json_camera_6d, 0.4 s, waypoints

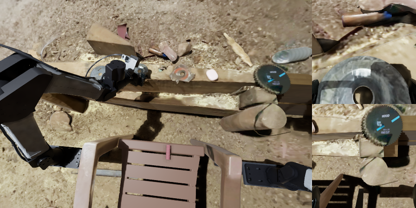R 495 -78 286, 6 -11 99, 100 6 -5, 98. L -89 -178 649, 47 -55 69, 85 48 -20, 93. Camera 564, -4 -35 -94
{"right": {"position": [0.495, -0.078, 0.286], "rotation": [0.051, -0.993, -0.110, 0.997, 0.056, -0.049], "gripper": 0.098}, "left": {"position": [-0.089, -0.178, 0.649], "rotation": [0.218, -0.687, -0.693, 0.855, 0.477, -0.204], "gripper": 0.093}}

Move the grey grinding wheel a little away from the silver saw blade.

{"right": {"position": [0.495, -0.078, 0.285], "rotation": [0.051, -0.993, -0.110, 0.997, 0.056, -0.049], "gripper": 0.098}, "left": {"position": [-0.090, -0.175, 0.657], "rotation": [0.219, -0.704, -0.675, 0.865, 0.460, -0.198], "gripper": 0.098}}
